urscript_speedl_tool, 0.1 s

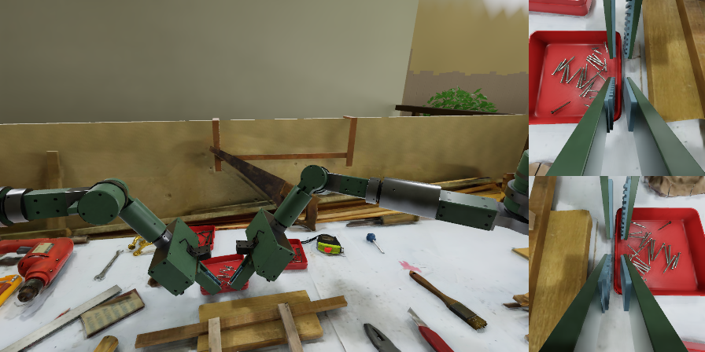R -60 400 452, -57 82 -11, -21 -1 98, 10. L -112 404 443, 56 82 10, 19 -1 -98, 11. Base. Camera 429, 0 32 95, 100 0 0

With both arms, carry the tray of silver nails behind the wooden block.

speedl(in_tool([0.005, -0.004, 0.002, 0.00, 0.00, 0.00]), a=5) # right
rq_move(206) # right
speedl(in_tool([0.000, 0.000, 0.000, 0.00, 0.00, 0.00]), a=5) # left
rq_move(204) # left
set_base([0.000, 0.000, 0.00])
